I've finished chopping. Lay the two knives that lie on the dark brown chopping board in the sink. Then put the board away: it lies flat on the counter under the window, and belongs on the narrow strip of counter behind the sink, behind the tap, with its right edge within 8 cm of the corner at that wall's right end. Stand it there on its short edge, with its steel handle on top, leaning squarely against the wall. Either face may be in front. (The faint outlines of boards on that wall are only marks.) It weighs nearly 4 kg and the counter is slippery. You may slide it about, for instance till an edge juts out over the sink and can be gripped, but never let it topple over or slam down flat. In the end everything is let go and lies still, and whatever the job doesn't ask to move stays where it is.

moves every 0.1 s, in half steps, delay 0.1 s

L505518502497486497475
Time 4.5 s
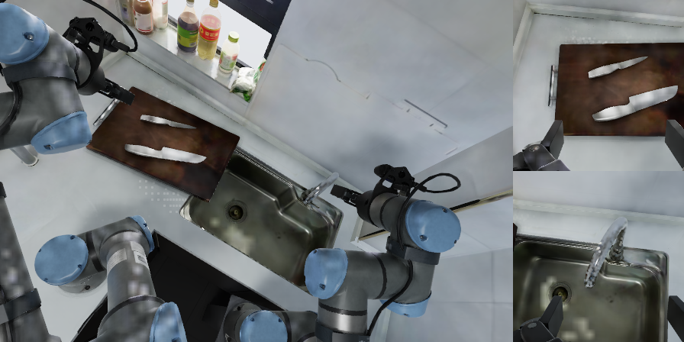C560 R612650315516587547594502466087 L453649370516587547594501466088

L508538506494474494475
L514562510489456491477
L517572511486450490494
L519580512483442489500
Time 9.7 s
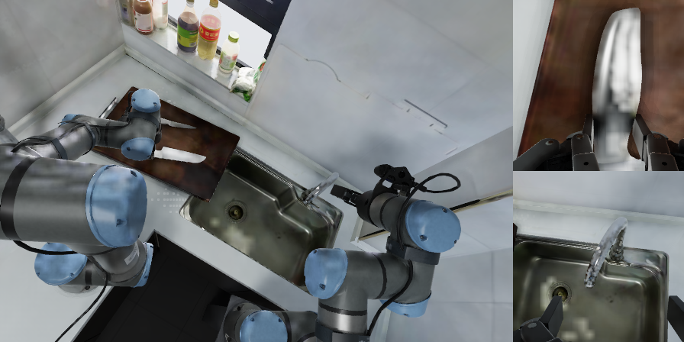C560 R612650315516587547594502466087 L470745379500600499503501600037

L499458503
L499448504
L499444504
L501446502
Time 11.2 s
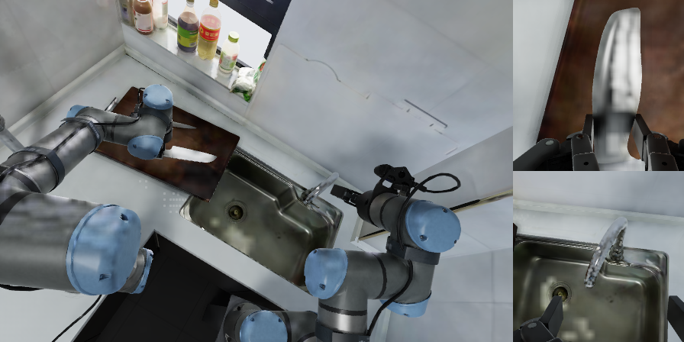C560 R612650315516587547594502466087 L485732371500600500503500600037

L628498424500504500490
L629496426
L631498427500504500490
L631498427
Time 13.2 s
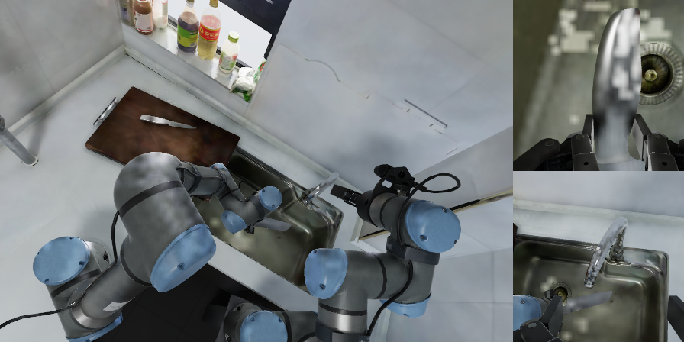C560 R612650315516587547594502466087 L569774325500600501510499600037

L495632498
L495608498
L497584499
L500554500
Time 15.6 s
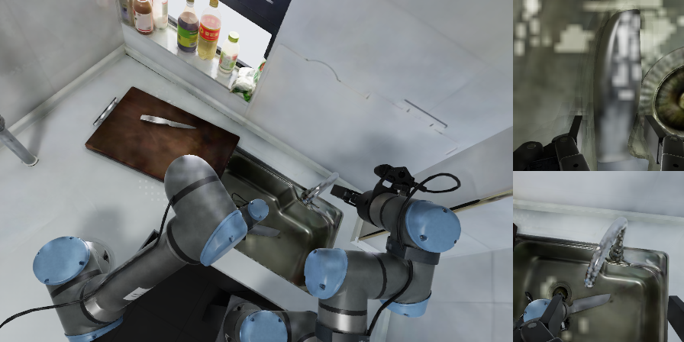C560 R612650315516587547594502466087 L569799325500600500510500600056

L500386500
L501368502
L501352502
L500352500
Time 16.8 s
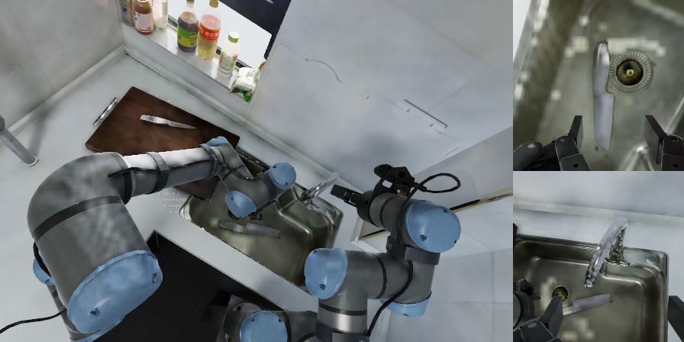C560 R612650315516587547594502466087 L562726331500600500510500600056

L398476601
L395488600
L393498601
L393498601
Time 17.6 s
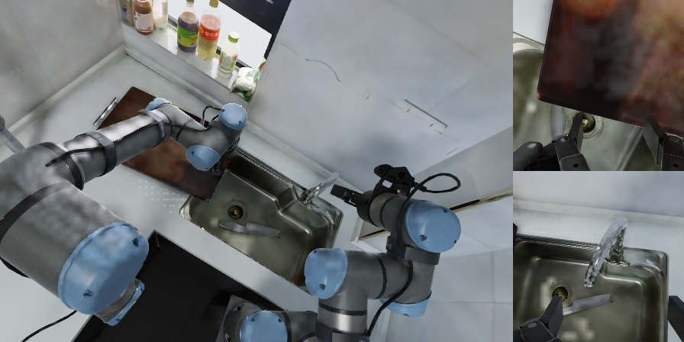C560 R612650315516587547594502466087 L524724368500600500509500600056

L394498603
L394498603
L394498604
L394500603
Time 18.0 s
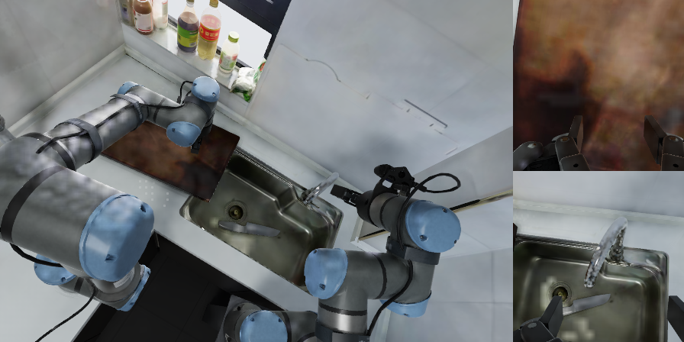C560 R612650315516587547594502466087 L504723386500600500509500600056

L394500603
L394500603500498500500
L395502600
L395504600
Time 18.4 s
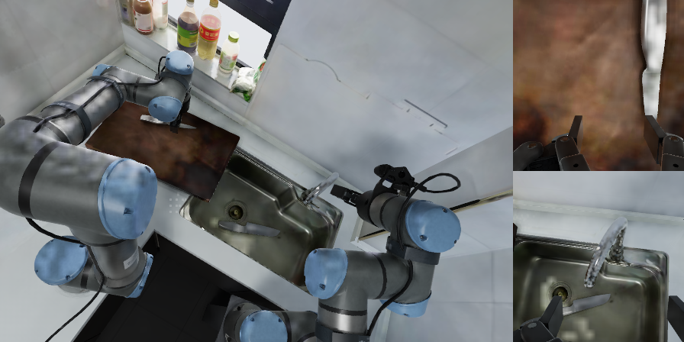C560 R612650315516587547594502466087 L485723405500600501508499600056

L414536581
L433566563
L467580533
L484572514
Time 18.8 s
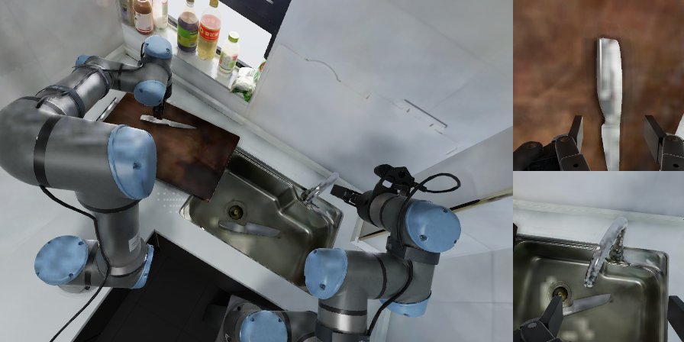C560 R612650315516587547594502466087 L472732417500600501508499600056

L498540501
L499518498
hold
hold
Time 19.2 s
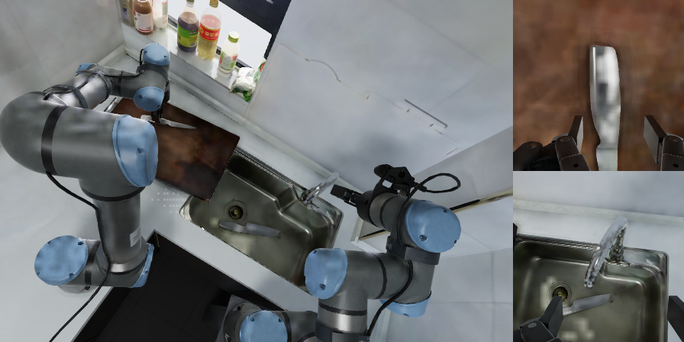C560 R612650315516587547594502466087 L472738417500600500508500600056

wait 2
L497508497
L494518496
L494528494500498500500
L496534495
L499532496
L500526500
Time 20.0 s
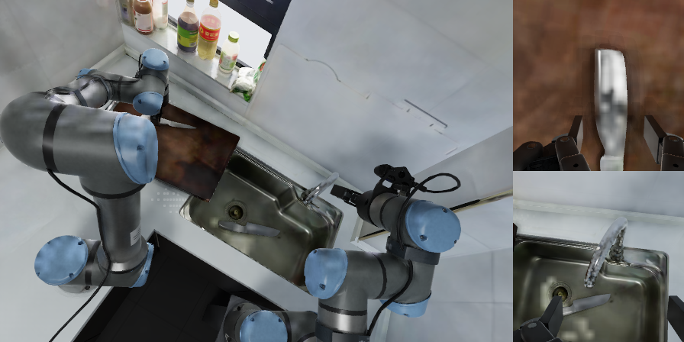C560 R612650315516587547594502466087 L471743416500600501507499600056

L500516500
L500508500
hold
hold
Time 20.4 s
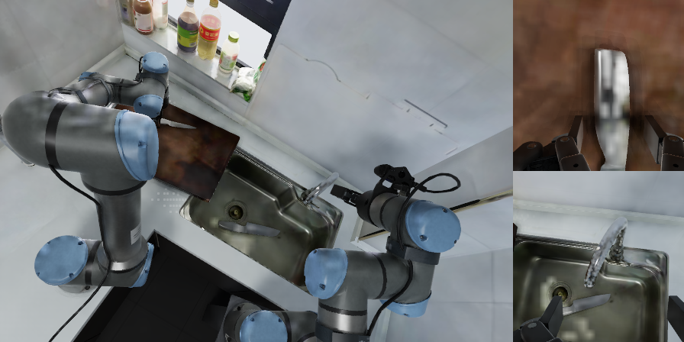C560 R612650315516587547594502466087 L471745416500600500507500600056

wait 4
L500500500500500500460
L500500500500500500460
L500500500500500500460
L500500500500500500463
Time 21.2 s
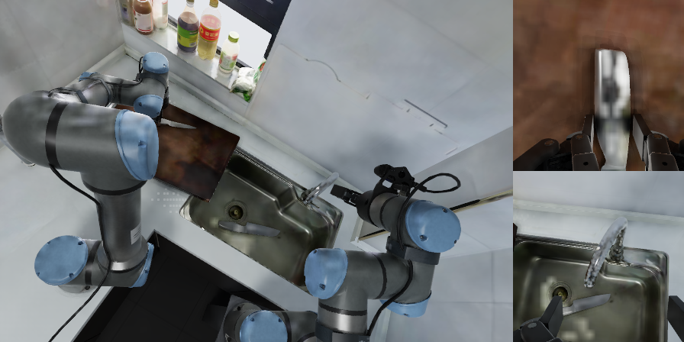C560 R612650315516587547594502466087 L471745416500600500507500600031

L500500500500500500469
L500500500500500500469
L500500500500500500469
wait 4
L500488500
L500476500
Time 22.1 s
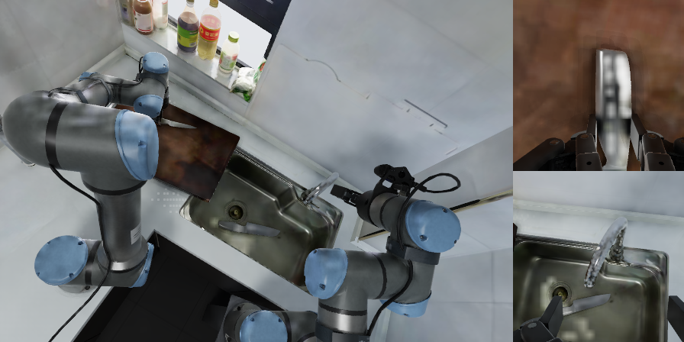C560 R612650315516587547594502466087 L471745416500600500507500600031

L501456502
L499446503
L499444503
L501448502
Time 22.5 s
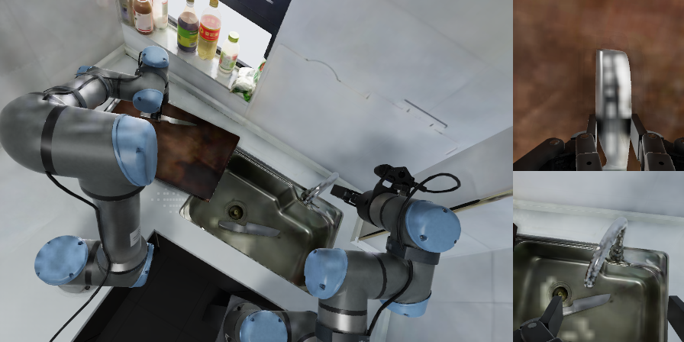C560 R612650315516587547594502466087 L471737416500600500507500600031

L501466502
L501482502
L500496500
L500496500
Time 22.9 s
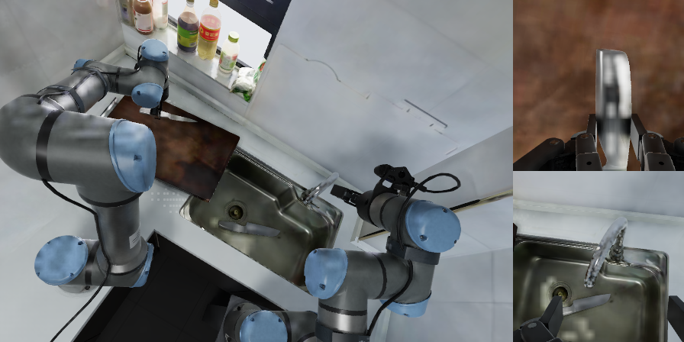C560 R612650315516587547594502466087 L471733416500600500507500600031

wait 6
L529500481
L556498461500502500490
L594498436500504500490
L610496426500506500490
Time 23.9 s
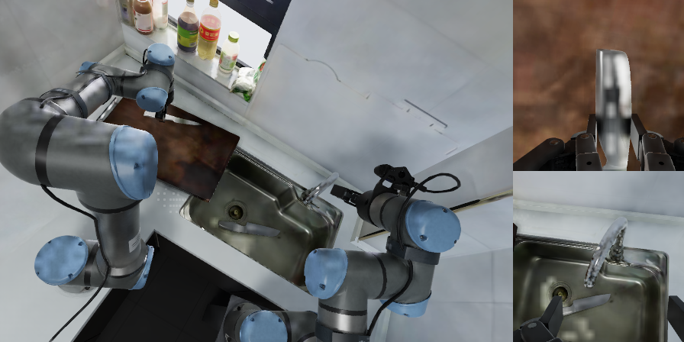C560 R612650315516587547594502466087 L478732412500600500508500600031

L624496417
L622496417500506500490
L622498417
L622498417500506500490
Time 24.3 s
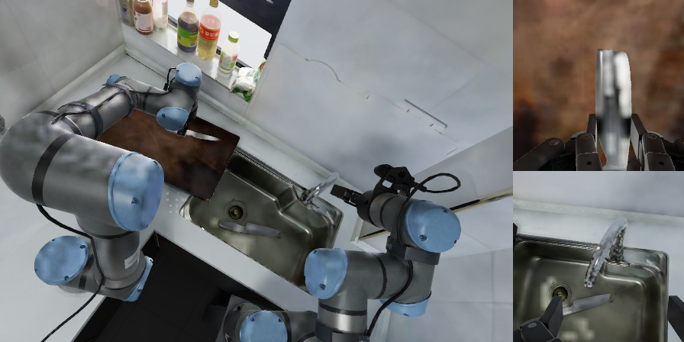C560 R612650315516587547594502466087 L499732397500600500511500599031

L622496417500506500490
L622496417500506500490
L622496417500506500490
L622496419
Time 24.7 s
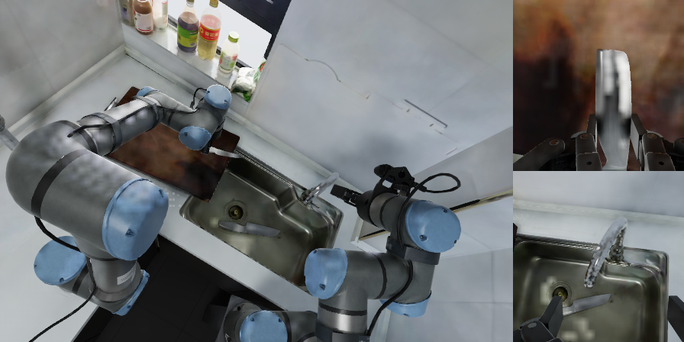C560 R612650315516587547594502466087 L525731380500600500515500599031

L622498417498506501490
L622498419
L622498419500506500490
L622500419500506500490
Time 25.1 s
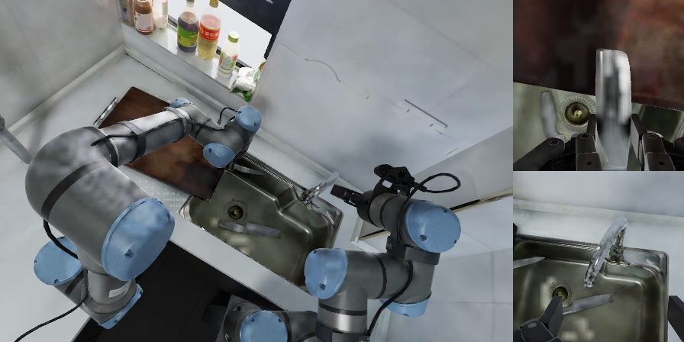C560 R612650315516587547594502466087 L544730367500600500518500598031

L622508417500506500490
L620516420500504500490
L599554432500504500490
L579588447
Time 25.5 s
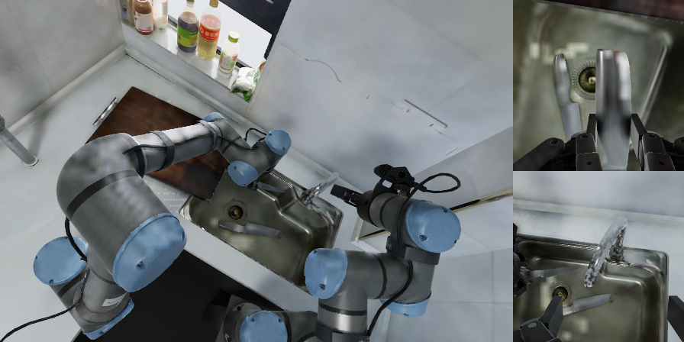C560 R612650315516587547594502466087 L568733351500600500522500598031

L541624473
L519634487
L501642497
L501640497
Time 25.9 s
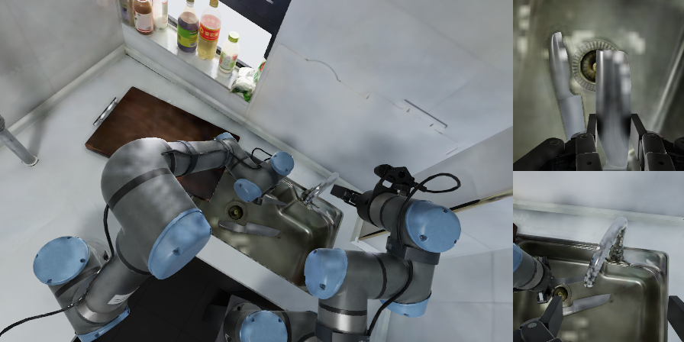C560 R612650315516587547594502466087 L574756347500600500522500597031

L499642498
L499640498
L497636499
L497630499
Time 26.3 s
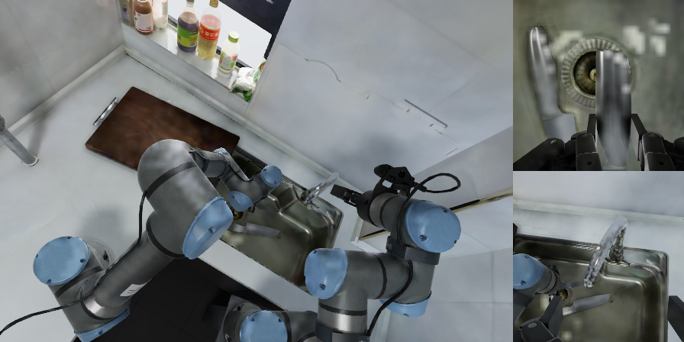C560 R612650315516587547594502466087 L574781347500600500522500597031

L497606499
L499584498
L501552502
L500540500
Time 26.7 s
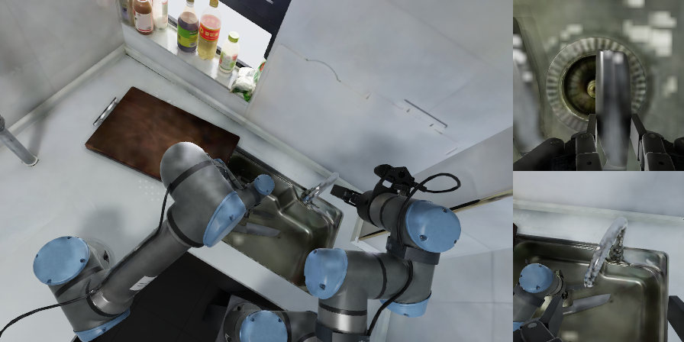C560 R612650315516587547594502466087 L573797347500600500522500597031

L500520500
L500510500
hold
hold
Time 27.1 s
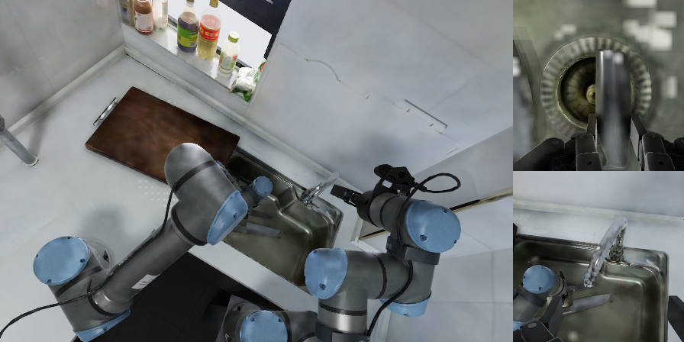C560 R612650315516587547594502466087 L573799347500600500522500597031

L501502502500500500515
L500502500500500500515
L500502500500500500515
L500502500500500500508
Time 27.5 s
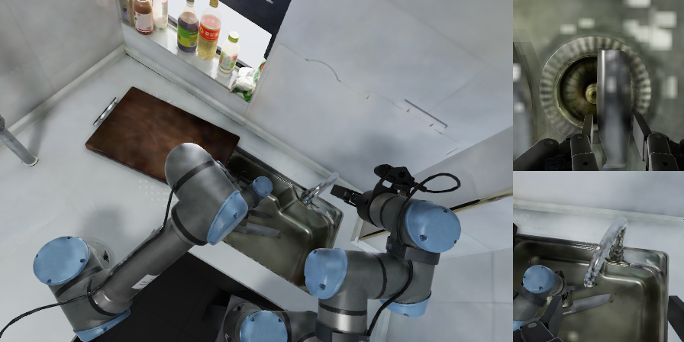C560 R612650315516587547594502466087 L574799347500600500522500597046

hold
hold
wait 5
L500468500
L500438500
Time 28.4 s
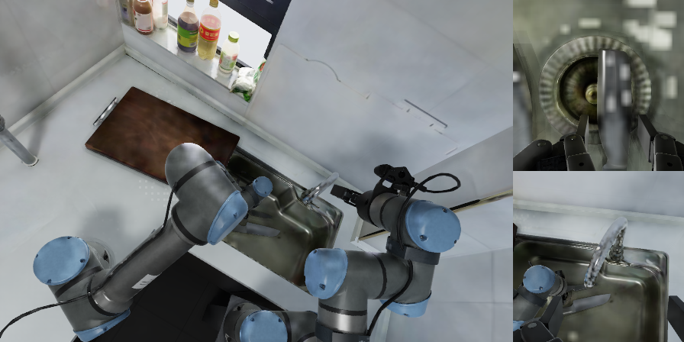C560 R612650315516587547594502466087 L574799347500600500522500597046

L500392500
L500374500
L500358500
L499360498
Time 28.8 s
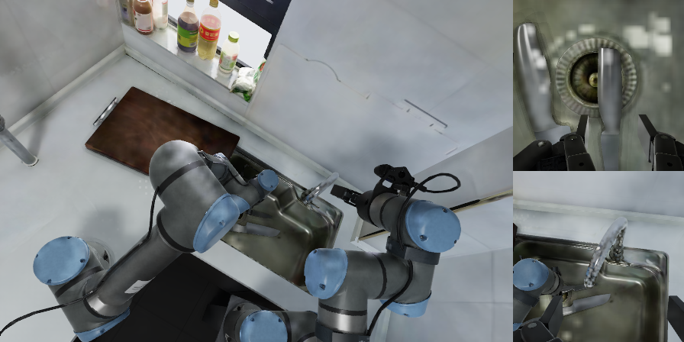C560 R612650315516587547594502466087 L574778347500600500522500597046

L500360500
L500358500
L500362500
L500366500
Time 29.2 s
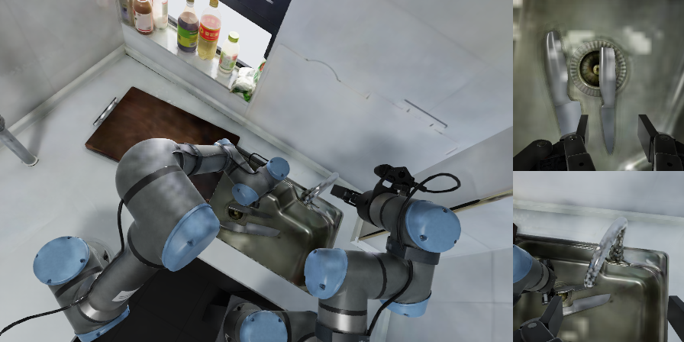C560 R612650315516587547594502466087 L573753347500600500522500597046

L501416502
L500462500
hold
hold
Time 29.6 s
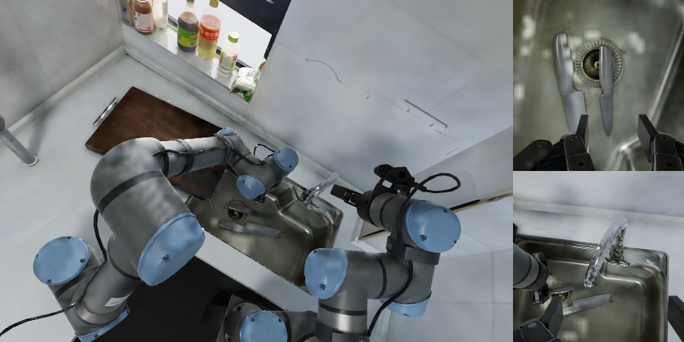C560 R612650315516587547594502466087 L574743347500600500522500597046

R476510523502494499460 L457490523500488500475
R455522547502490499460 L416484544500478500475
R425538577504482501460 L375478567500466500477
R413544592504480501460 L371478568500466500494
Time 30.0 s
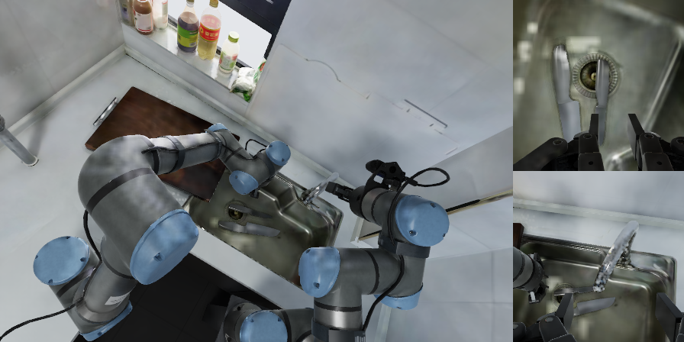C560 R605653322513586549596502471055 L562741353500600500512500599021

R401550600504478501460 L364476571500462500500
R402548602504478499460 L366476570500464500500
R403550599504478501467 L366476570500462500500
R405550599504478501483 L366478570500464500500
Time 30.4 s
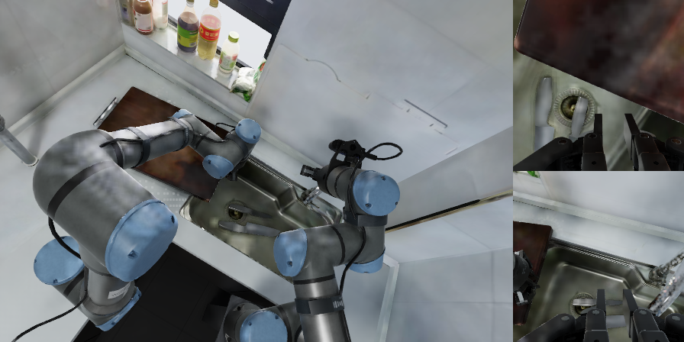C560 R587661340506584553599503485008 L537736367500600500488500599021

R405554599504480501492 L365480568500462500500
R405554599504480499500 L366482570500464500500
R406558601504480499500 L366484570500462500500
R408558600504480499500 L366486570500464500500
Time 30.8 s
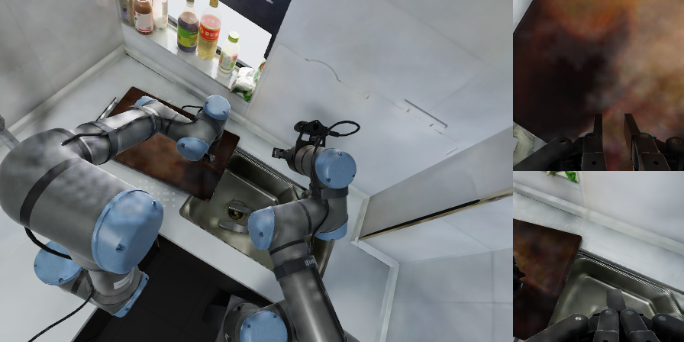C560 R572670356500583555600503496000 L516733378500600500468500595021

R408556600504482501500 L365488568500464500500
R408558600504482501500 L363488569500464500500
R410560599504484501500 L363492569500462500500
R410562601504484499500 L363492569500462500500
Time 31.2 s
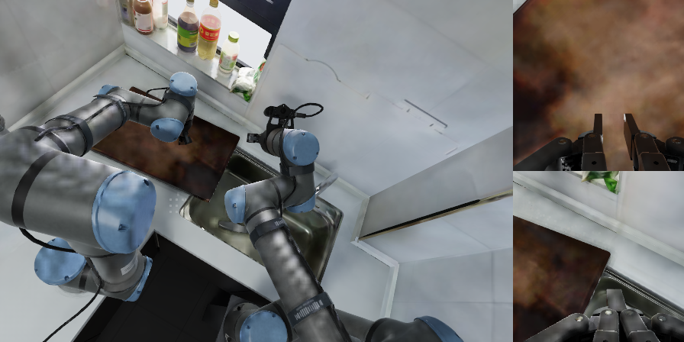C560 R554682376492582557600503509000 L488731392500600500445500583021

R412562600504484499500 L364494573500462500500
R412564600504484501500 L364498571500464500500
R411564599504484501500 L366502570500464500500
R411564599504484501500 L366502570500464500500
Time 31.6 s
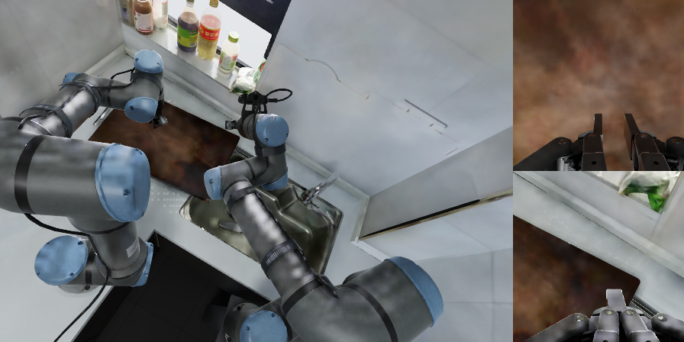C560 R538694395487580559598503519000 L463731405500600500427500568021

R411564599504484499500 L366502572500462500500
R412566600502484499500 L364504571500462500500
R412566600502486499500 L364504571500462500500
R414566600503486501500 L366504570498464501500
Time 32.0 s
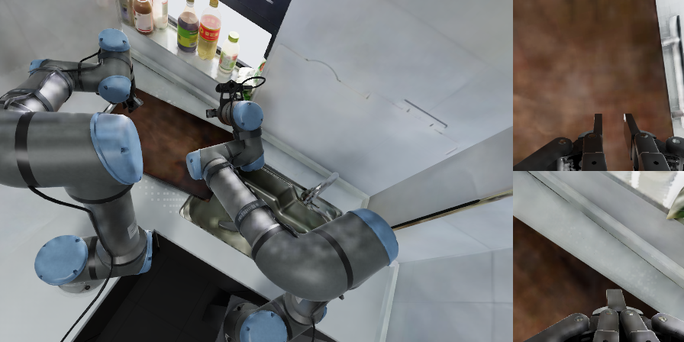C560 R522706413482579558596502528000 L438731418500600501413499549021

R411566599504486501500 L389528558498470501500
R411566599504484501500 L414554545500476500500
R411566599504484499500 L457564521500488500500
R413566598504484499500 L481554511
